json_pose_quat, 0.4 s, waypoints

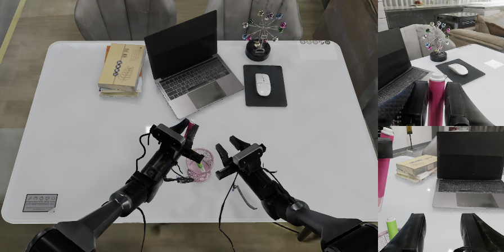R 373 -96 170, 85 50 -18, 50 -86 -1, 32. L 403 11 229, 83 -55 -12, -56 -82 -9, 14. Camera 11 29 955, 48 -2 -88, -3 -100 1
{"right": {"position": [0.373, -0.096, 0.170], "rotation": [0.170, -0.741, -0.199, -0.619], "gripper": 0.032}, "left": {"position": [0.403, 0.011, 0.229], "rotation": [0.164, 0.708, -0.247, 0.641], "gripper": 0.014}}

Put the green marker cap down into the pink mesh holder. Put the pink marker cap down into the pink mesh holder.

{"right": {"position": [0.405, -0.183, 0.170], "rotation": [0.089, -0.767, -0.102, -0.627]}, "left": {"position": [0.355, -0.038, 0.232], "rotation": [0.185, 0.680, -0.303, 0.642], "gripper": 0.008}}
